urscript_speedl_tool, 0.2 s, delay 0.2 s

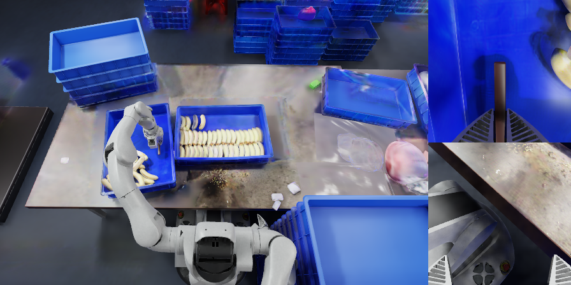R 221 1310 258, -25 79 56, 72 -24 66, 119. L -319 1233 719, -1 99 14, -99 0 -13, 12. Camera 1330, 1 86 51, 100 -2 0

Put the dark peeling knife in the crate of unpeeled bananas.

speedl(in_tool([0.000, 0.000, 0.000, 0.00, 0.00, 0.00]), a=5) # right
rq_move(2) # right
speedl(in_tool([0.005, -0.002, 0.060, 0.00, 0.00, 0.00]), a=5) # left
rq_move(242) # left
